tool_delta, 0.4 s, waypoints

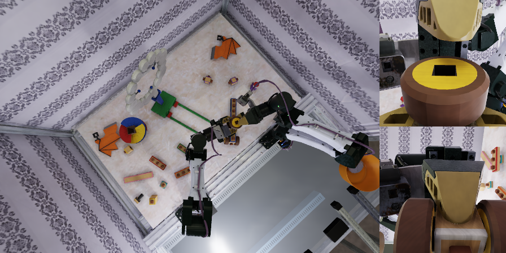R 193 697 91, -90 3 -43, -1 100 9, 94. L 180 706 90, 91 -4 41, 41 6 -91, 31. Camera 950, -1 99 11, 100 1 0

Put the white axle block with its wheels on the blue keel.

R503511454493518514501 L493491487508501489469
